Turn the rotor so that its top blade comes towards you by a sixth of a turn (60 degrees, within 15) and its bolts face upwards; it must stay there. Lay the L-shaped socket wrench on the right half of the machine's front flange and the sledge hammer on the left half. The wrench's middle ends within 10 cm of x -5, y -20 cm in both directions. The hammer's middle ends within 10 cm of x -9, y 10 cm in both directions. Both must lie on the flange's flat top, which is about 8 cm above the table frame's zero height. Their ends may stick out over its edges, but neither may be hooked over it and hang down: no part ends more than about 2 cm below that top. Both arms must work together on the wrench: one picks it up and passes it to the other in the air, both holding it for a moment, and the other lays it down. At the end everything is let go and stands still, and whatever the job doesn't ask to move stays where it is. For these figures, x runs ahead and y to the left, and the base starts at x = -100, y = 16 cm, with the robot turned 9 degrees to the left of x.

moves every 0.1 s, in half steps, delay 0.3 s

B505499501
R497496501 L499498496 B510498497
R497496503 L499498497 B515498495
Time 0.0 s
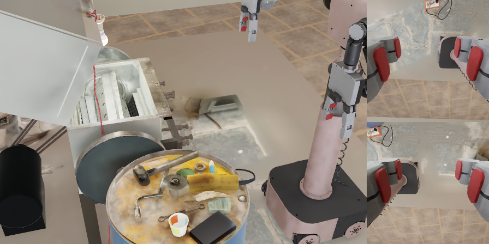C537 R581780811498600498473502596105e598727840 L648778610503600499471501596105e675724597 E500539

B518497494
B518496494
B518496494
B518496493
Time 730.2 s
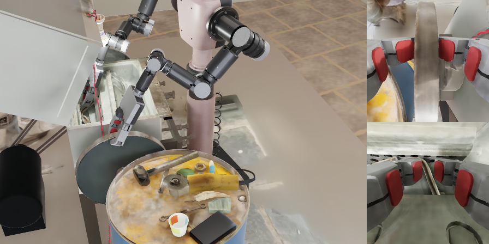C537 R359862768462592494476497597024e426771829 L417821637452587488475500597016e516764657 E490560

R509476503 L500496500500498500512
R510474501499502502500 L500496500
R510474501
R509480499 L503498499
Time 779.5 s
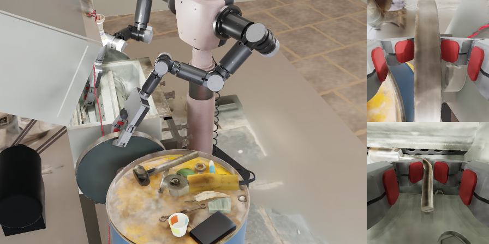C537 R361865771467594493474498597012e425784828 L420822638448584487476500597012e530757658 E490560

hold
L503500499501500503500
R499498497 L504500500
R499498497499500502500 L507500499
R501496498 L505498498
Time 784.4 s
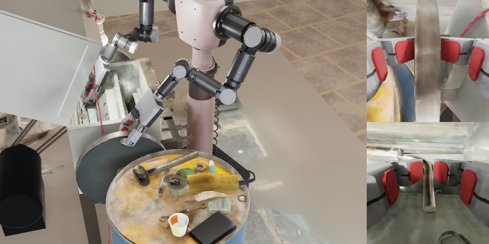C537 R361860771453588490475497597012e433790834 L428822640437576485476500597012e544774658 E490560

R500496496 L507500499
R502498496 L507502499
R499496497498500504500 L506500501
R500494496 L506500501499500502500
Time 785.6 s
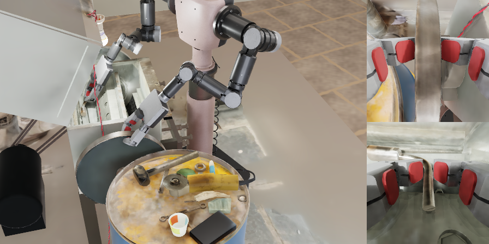C537 R362858771448585489474497597012e436792836 L430822641434573484476499597011e550778659 E490560

hold
L504500497
L504500497
hold
hold
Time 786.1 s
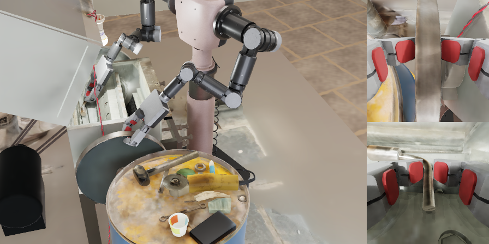C537 R362858771448585489474497597012e436792836 L431822641434573484476499597011e550779659 E490560

hold
R501496498499500506500 L509502500499500502500
R503492499498500508500 L514502503498500504500
R504494497500498504500 L515504501498498504500
R502494496499498506500 L515506501500500504505
R502496496499500506500 L515504501
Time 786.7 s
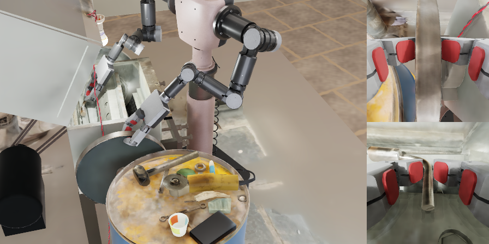C537 R362858772445583488475497597012e437793837 L431822641433572484476499597012e552780659 E490560

R503498499500500504500 L513504500
R504496497 L511504501499498502500
R504496497498498504500 L511504501
R502496496 L511504501499500502500
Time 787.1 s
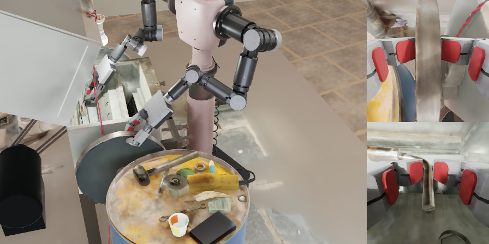C537 R362856772442580488475497597012e439794839 L433822641431570484477499597011e556783660 E490560

R501498498501500503500 L509502500
R501496498500500504500 L509504500
R501496498 L507504499501500503500
L507502499
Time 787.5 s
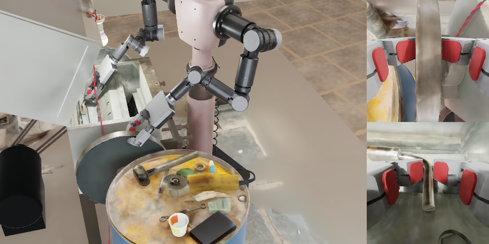C537 R363856771440579486475497597012e440794840 L435823642430569483476499597011e558784661 E490560

R502498496499498502500 L509504500
R502496496 L506502501
R501498498501500503500 L507502499499498502500
R501496498 L509502500
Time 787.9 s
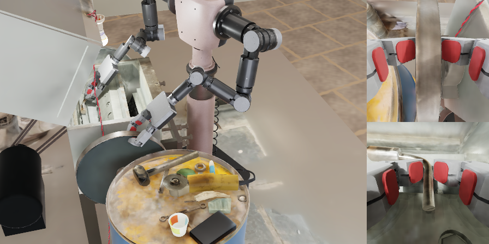C537 R363855772439578486475497597012e441795841 L436823642428568483476499597012e560785662 E490560

R501496498498500504500 L508504502
R502496496 L507504499
R502498496501498503500 L509502500499500502500
R500498496 L509502500
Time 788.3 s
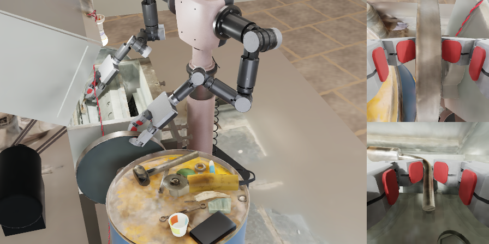C537 R363855772437577486475497597012e442795841 L436823642428567483476499597011e562786662 E490560

R502496496498500504500 L509504500
R502496496 L504502500
hold
hold
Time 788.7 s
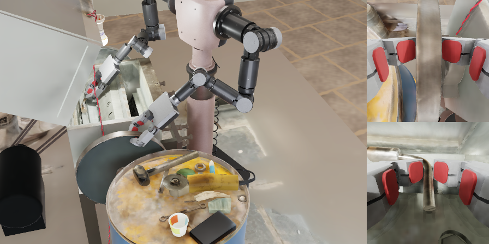C537 R363854772436575486475497597012e442795842 L437823642427566482476499597011e563787663 E490560

L504500497
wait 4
R499500497500500500509
R499500497500500500509
R501498498
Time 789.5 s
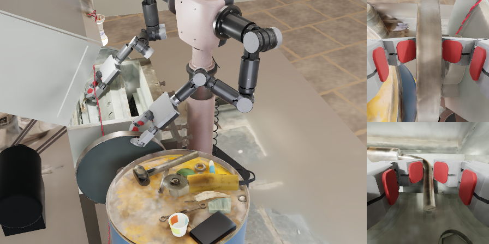C537 R364854772435575486475497597012e443795843 L438823642427566482476499597011e564787663 E490560

hold
R501498498500498500510
R502498496500498500511
R501498498e511500492
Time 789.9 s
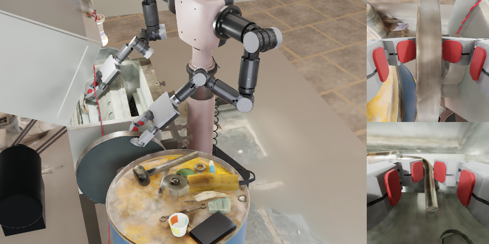C537 R364854772435575486475497597018e443795843 L438823642427566482476499597011e564787663 E490560

R501498498e512502491
R505492498500500500508
R505486498500500500508
R504486497
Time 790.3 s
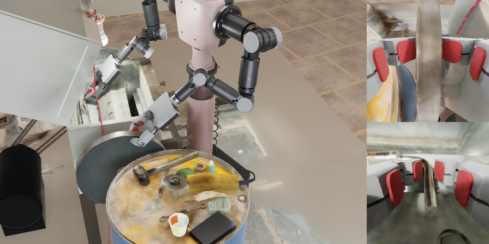C537 R364854772435574485474497597026e444796843 L438823642427566482476499597011e564787663 E490560

R504484497
R507474499501500498500
R509466500499502497500
R508462498497502496500
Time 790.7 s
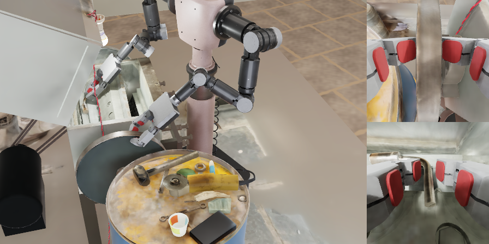C537 R365852772435575486475497597033e445796842 L438823642427566482476499597011e564787663 E490560

R509462500
R509460500499502497500
R509464500e514496466
R504458500500500496500e511492463
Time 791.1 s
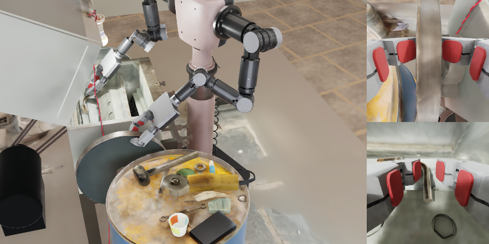C537 R367844773436576486476497597033e445795838 L438823642427566482476499597011e564787663 E490560

R505454503499500493500
R504450502
R504450502499500497500
R503472499
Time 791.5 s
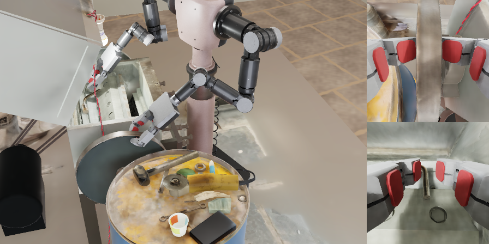C537 R368836774438578487477498597033e445794832 L438823642427566482476499597011e564787663 E490560

R500490496
hold
hold
hold
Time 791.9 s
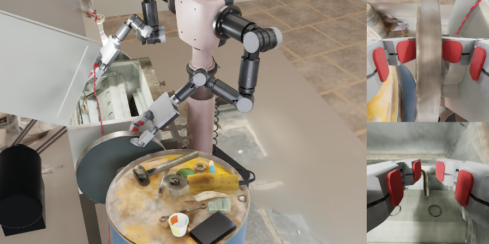C537 R369828775440579487477499597033e443791826 L438823642427566482476499597011e564787663 E490560

hold
hold
hold
hold
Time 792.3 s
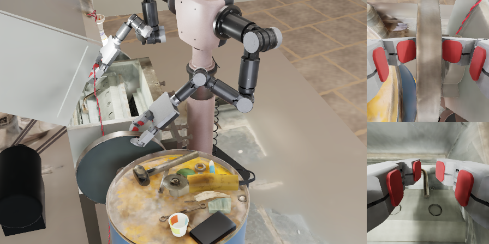C537 R369828775440579487477499597033e443791826 L438823642427566482476499597011e564787663 E490560

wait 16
L508504502
L514506503
L519510503502500496500
L523512503
R500500496 L523510503500500496500
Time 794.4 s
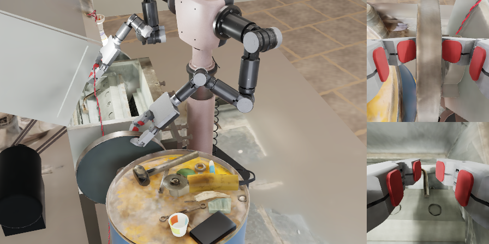C537 R369828775440579487477499597033e444791826 L438823642427566482476499597012e564787663 E490560

R498500495 L527514505501500494500
L525516504501500494500
L525516504501500494500
L514508503
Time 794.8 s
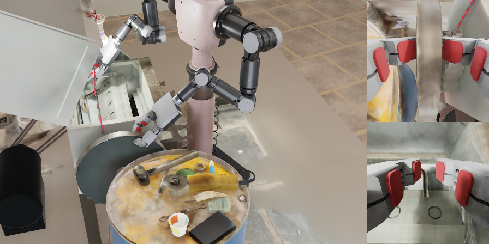C537 R369828775440579487477499597033e444791826 L442825643429568483476499597011e566788663 E490560

L514510503
L519514503502498496500
L515512501
L512510502502500496500
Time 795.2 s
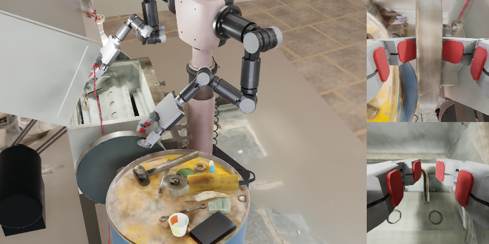C537 R369828774440579487477499597033e443791826 L446827644431570484476499597011e567788663 E490560

L514512503
L513510500499500497500
L511510501
L511508501501500498500
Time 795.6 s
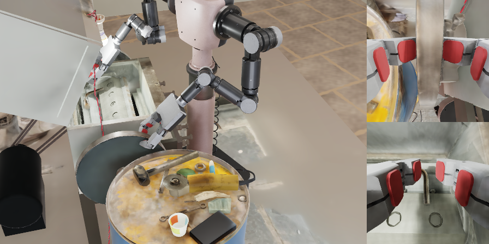C537 R369828774440579487477499597033e443791826 L448830645432572484476499597011e568788663 E490560

L512510502502500496500
L511508501
L508508502
L508508502
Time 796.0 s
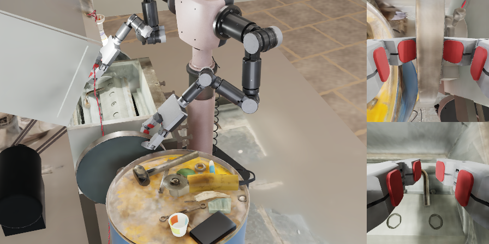C537 R369828774440579487477499597033e443791826 L450831645433573484476499597011e570789664 E490560

L509506500499500497500
L507506499
L506506501
L506506501501500498500
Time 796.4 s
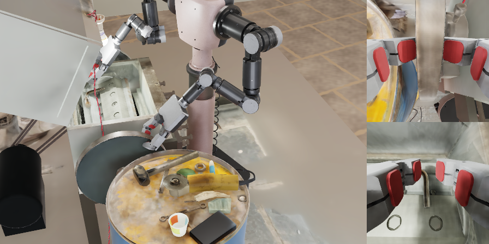C537 R369828774440579487477499597033e443791825 L451832646434574485476499597011e570789664 E490560

L506506501
L506504501
L507506499499500497500
L506506501
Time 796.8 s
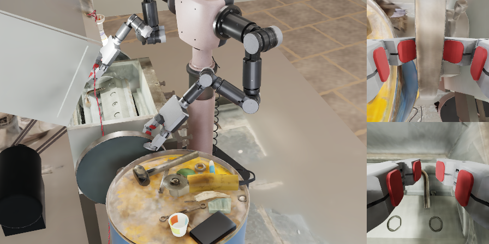C537 R369828774440579487477499597033e443791825 L452833646435574485476499597011e570789664 E490560

L504504500
L504506500
L506506501501500498500
L506504501
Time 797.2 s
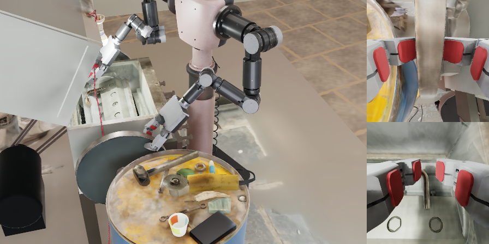C537 R369828774440579487477499597033e443791825 L453834646435575485476499597011e571789664 E490560

L505504498
L506506501501500498500
L504504500
hold
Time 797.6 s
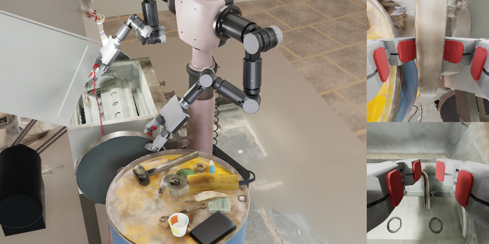C537 R369828774440579487477499597033e443791825 L453835646436575485476499597011e571789664 E490560

hold
hold
hold
hold
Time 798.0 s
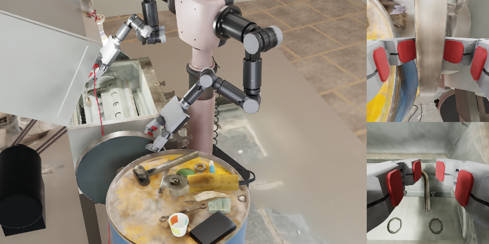C537 R369828774440579487477499597033e443791825 L454835646436576485476499597011e571789664 E490560

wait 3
R503488504500500496500 L503500499498500499508
R507478508502500492500 L504500500498500499508
R506472506499498493500
R503472506499498493500 L502498501500500500513
R503474506500500491500 L504496500501498498514
R504474505499498493500 L505496498
R504472505499498493500 L504494500500500500514
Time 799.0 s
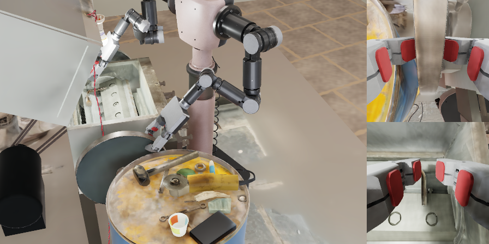C537 R370824777444582487476499597033e441789821 L454837647437576485476499597020e571789664 E490560

R500500500500500500500 L500500500500500500515
R500500500500500500500 L500500500500500500500
R505496507 L508492498
R499494497 L503496499
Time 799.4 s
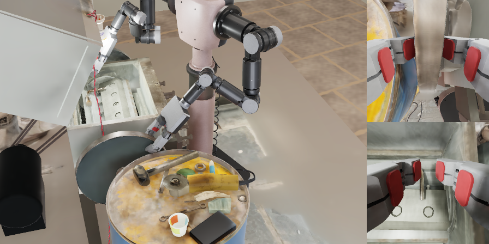C537 R371819779449585488476500597033e437785816 L455837647438577485476499597033e570789664 E490560

hold
hold
hold
hold
